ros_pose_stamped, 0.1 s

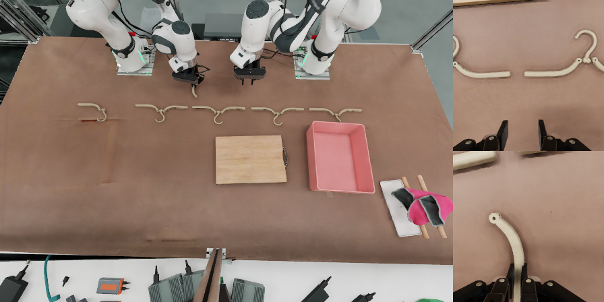R 145 -158 14, 0 0 -100, -20 -98 0, 12. L 227 122 151, 0 0 -100, -3 -100 0, 41. Camera 839 27 932, -32 0 -95, -1 100 0
right_pose: {position: {x: 0.1450, y: -0.1585, z: 0.0144}, orientation: {x: 0.995, y: -0.102, z: 0.001, w: 0.001}}
right_gripper: {position: 0.0116}
left_pose: {position: {x: 0.2275, y: 0.1224, z: 0.1515}, orientation: {x: -1.000, y: 0.016, z: -0.001, w: 0.001}}
left_gripper: {position: 0.0413}

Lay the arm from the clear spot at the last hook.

right_pose: {position: {x: 0.1469, y: -0.1605, z: 0.0274}, orientation: {x: 0.994, y: -0.105, z: 0.001, w: 0.001}}
right_gripper: {position: 0.0001}
left_pose: {position: {x: 0.2275, y: 0.1224, z: 0.1514}, orientation: {x: -1.000, y: 0.016, z: -0.001, w: 0.000}}
left_gripper: {position: 0.0417}
